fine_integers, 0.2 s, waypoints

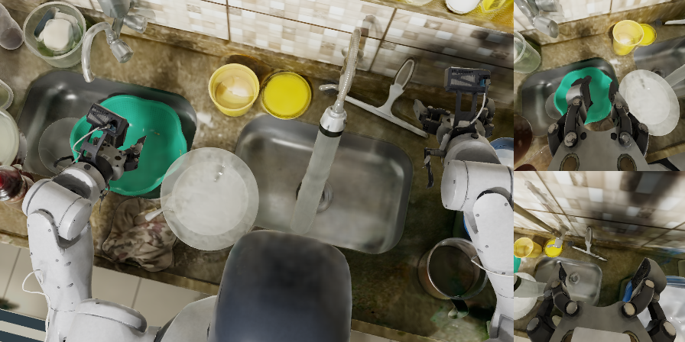R 554 -235 305, 78 14 -61, 17 -99 -1, 121. L 392 347 170, 80 -22 -57, -25 -97 2, 29. Camera 67 11 1407, 25 6 -97, 24 -97 0
55391,-23482,30529,-27364,-2205,-13499,12060,39183,34694,17003,26466,-3208,13882,2863

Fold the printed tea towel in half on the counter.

55391,-23481,30529,-27364,-2205,-13499,12060,37459,35035,16367,27086,-3130,12946,2695
